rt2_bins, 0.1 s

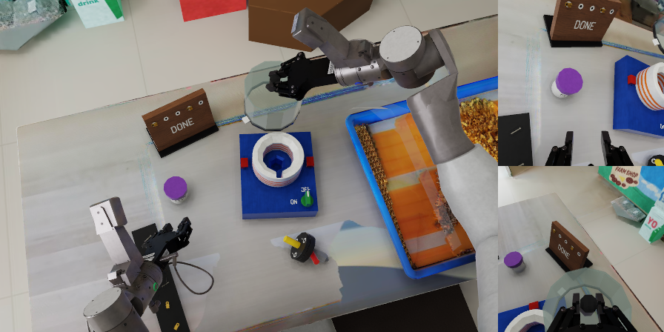R 593 -166 218, 42 70 -58, 86 -52 0, 20. L 404 94 114, 61 -43 -66, -12 -88 46, 35. Camera 160 26 985, 34 -11 -93, -31 -95 0

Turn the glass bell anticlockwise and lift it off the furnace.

0 136 126 120 128 128 128 255 123 117 126 120 132 126 131
